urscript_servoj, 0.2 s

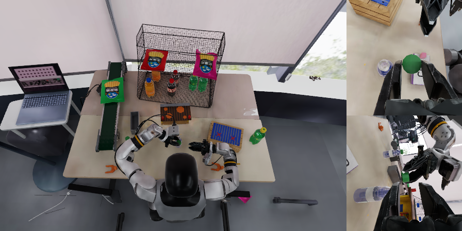R joints -24 -39 4 19 -5 -80 51, 244 -69 156, 16 98 -10, 20 6 98, 27. L joints -71 52 -49 -7 -53 51 -52, 270 -4 146, -8 -74 -66, -99 -2 14, 26. Camera -146 44 1126, 51 -2 -86, -1 -100 2
servoj([-0.4109, -0.6800, 0.0779, 0.3245, -0.0815, -1.4026, 0.8891]) # right
rq_move(172) # right
servoj([-1.2351, 0.9039, -0.8471, -0.1289, -0.9178, 0.8939, -0.9149]) # left
rq_move(174) # left

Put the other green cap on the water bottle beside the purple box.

servoj([-0.3049, -0.6852, -0.0451, 0.2100, -0.1167, -1.3139, 0.8680]) # right
rq_move(169) # right
servoj([-1.0887, 0.9898, -0.7903, -0.0709, -0.8510, 0.6193, -0.9733]) # left
rq_move(255) # left
